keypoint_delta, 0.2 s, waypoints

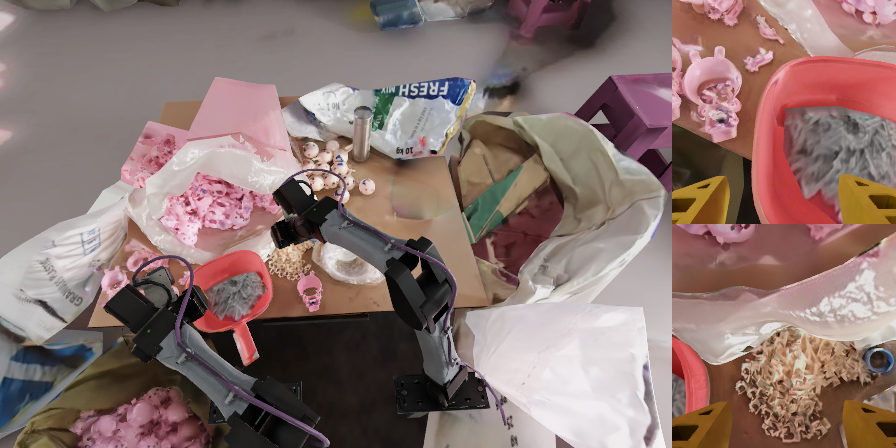R -130 806 490, -39 85 36, 84 18 51, 52. L -353 781 295, -18 77 62, 87 -17 47, 52. Camera 936, -1 84 54, 100 1 0

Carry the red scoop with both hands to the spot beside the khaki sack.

R477493466507500514502500499 L496521495487487511498488514
